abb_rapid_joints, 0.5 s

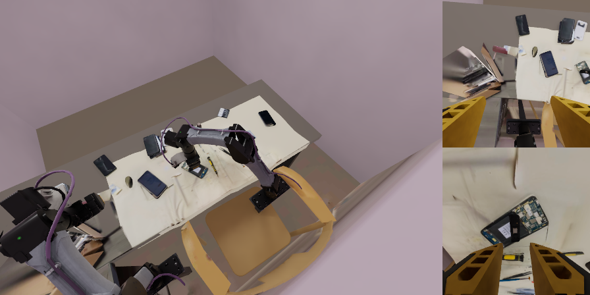R joints 35 126 106 -71 0 -47, 345 -70 66, -1 -1 -100, 99 -13 -1, 35. L joints 13 77 98 -84 6 10, 271 357 310, 47 0 -88, 2 -100 1, 93. Camera -105 67 939, 43 -30 -85, -58 -82 0
T_ROB_R: MoveAbsJ [34.8,125.8,105.7,-70.9,0.1,-47.5], vmax, fine, tool0;
T_ROB_R: g_MoveTo 34.6;
T_ROB_L: MoveAbsJ [13.1,76.9,98.2,-83.9,5.9,10.2], vmax, fine, tool0;
T_ROB_L: g_MoveTo 93.0;

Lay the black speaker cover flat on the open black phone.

T_ROB_R: MoveAbsJ [34.9,123.7,105.9,-72.9,0.3,-47.4], vmax, fine, tool0;
T_ROB_R: g_MoveTo 35.2;
